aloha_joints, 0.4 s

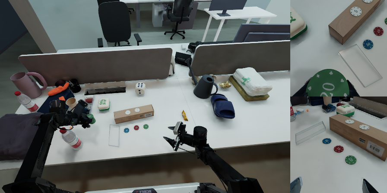R joints 1 70 24 21 -54 -21, 302 -162 150, 52 81 -27, 84 -54 -1, 71. L joints 11 87 84 -54 32 40, 388 281 227, 52 -44 -73, -63 -78 3, 39. Camera -41 -13 867, 67 -4 -75, -7 -100 -1
[0.183, 1.514, 1.459, -0.938, 0.561, 0.696, 0.44, 0.010, 1.220, 0.426, 0.368, -0.942, -0.373, 0.80]

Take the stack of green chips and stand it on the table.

[-0.121, 1.533, 1.368, -0.809, 0.610, 0.747, 0.29, 0.133, 1.516, 0.737, 0.046, -1.063, -0.697, 0.74]
